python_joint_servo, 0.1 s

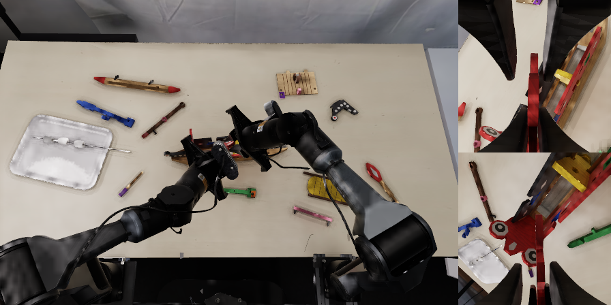R joints 29 96 -72 33 49 62, 306 -21 187, 18 54 -82, -70 -52 -49, 21. L joints -60 86 -50 60 30 -41, 278 19 176, 69 -31 -66, -70 -52 -49, 6. Camera 7 2 933, 34 -2 -94, 0 -100 2
right.servo_j([0.503, 1.682, -1.251, 0.583, 0.864, 1.079])
right.gripper.move(0.021)
left.servo_j([-1.047, 1.496, -0.869, 1.044, 0.525, -0.721])
left.gripper.move(0.006)

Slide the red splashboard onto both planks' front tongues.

right.servo_j([0.511, 1.696, -1.235, 0.601, 0.844, 1.063])
right.gripper.move(0.020)
left.gripper.move(0.000)
